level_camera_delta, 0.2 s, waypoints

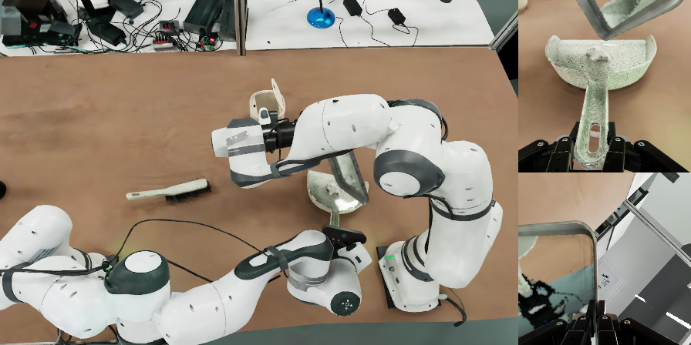R 217 839 546, 96 13 24, -8 -71 70, 6. L 258 1060 278, 15 72 68, 98 -1 -21, 28. Camera 1133, 1 90 43, 100 -1 0

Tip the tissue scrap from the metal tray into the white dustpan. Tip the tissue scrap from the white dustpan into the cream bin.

R540490510495498508494 L500500499501500500472
